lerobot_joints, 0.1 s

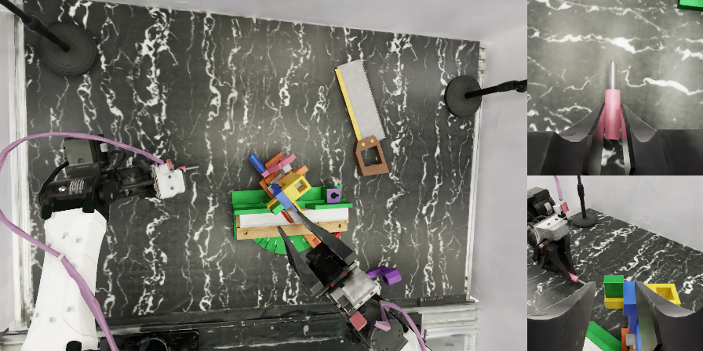R joints 48 91 43 56 9 -2, 339 34 227, 77 63 12, 63 -78 1, 39. L joints 10 123 86 -50 55 88, 422 254 34, 17 -81 -56, -98 -19 -2, 14. Camera 458 179 723, -6 -18 -98, 2 -98 18
{"right_j1.pos": 47.7, "right_j2.pos": 91.4, "right_j3.pos": 42.6, "right_j4.pos": 55.8, "right_j5.pos": 9.3, "right_j6.pos": -1.7, "right_grip.pos": 43, "left_j1.pos": 9.7, "left_j2.pos": 123.1, "left_j3.pos": 86.0, "left_j4.pos": -49.6, "left_j5.pos": 55.0, "left_j6.pos": 87.7, "left_grip.pos": 15}

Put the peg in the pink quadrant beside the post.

{"right_j1.pos": 47.7, "right_j2.pos": 91.4, "right_j3.pos": 42.6, "right_j4.pos": 55.8, "right_j5.pos": 9.3, "right_j6.pos": -1.7, "right_grip.pos": 43, "left_j1.pos": 9.9, "left_j2.pos": 123.2, "left_j3.pos": 85.7, "left_j4.pos": -50.4, "left_j5.pos": 58.9, "left_j6.pos": 87.7, "left_grip.pos": 0}
